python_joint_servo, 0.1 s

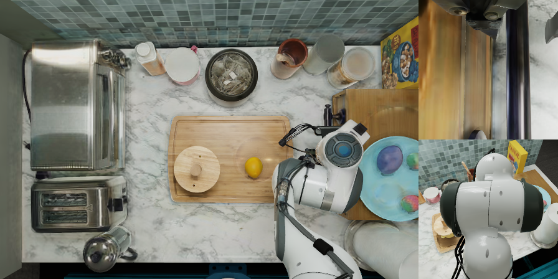R joints -16 17 -12 -125 -19 145 -11, 495 -312 85, -3 -25 -97, 2 97 -25, 45. Camera 507 22 1051, 4 4 -100, -1 -100 -4
arm.servo_j([-0.286, 0.294, -0.210, -2.182, -0.329, 2.533, -0.200])
arm.gripper.move(0.045)

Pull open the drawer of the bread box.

arm.servo_j([-0.290, 0.312, -0.212, -2.181, -0.334, 2.575, -0.198])
arm.gripper.move(0.046)
